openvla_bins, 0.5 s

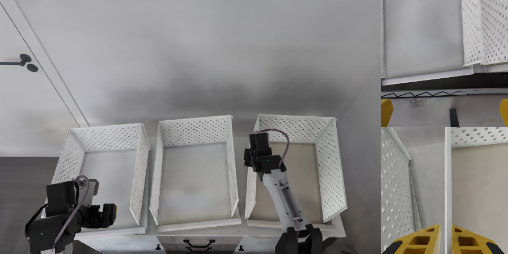R 257 116 1046, 13 -1 99, 98 12 -12, 6. L -296 256 811, 5 13 99, 100 1 -5, 94. Camera 1155, -3 -58 -82

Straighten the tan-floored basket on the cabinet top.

128 128 127 129 128 127 0 128 128 128 128 128 128 255
